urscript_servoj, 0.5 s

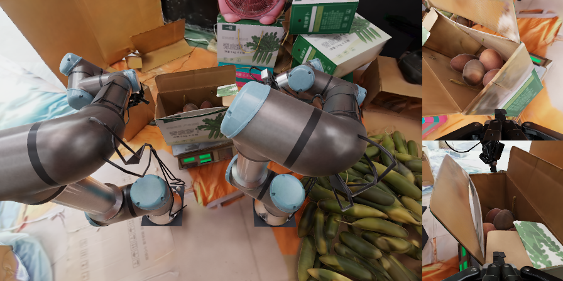R joints 58 -97 126 -84 -46 46, 394 -91 378, 2 81 -59, 100 -3 0, 0. L joints 105 -93 123 -119 -126 -29, 404 311 367, 14 -57 -81, -67 55 -50, 0. Camera -198 5 1128, 47 3 -88, 1 -100 -2
servoj([1.0178, -1.6854, 2.1948, -1.4734, -0.7990, 0.7960]) # right
rq_move(255) # right
servoj([1.8412, -1.6185, 2.1487, -2.0776, -2.2003, -0.5056]) # left
rq_move(254) # left

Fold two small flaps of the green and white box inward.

servoj([1.9744, -1.3524, 2.3032, -2.4983, -2.5193, -1.1906]) # left
rq_move(255) # left
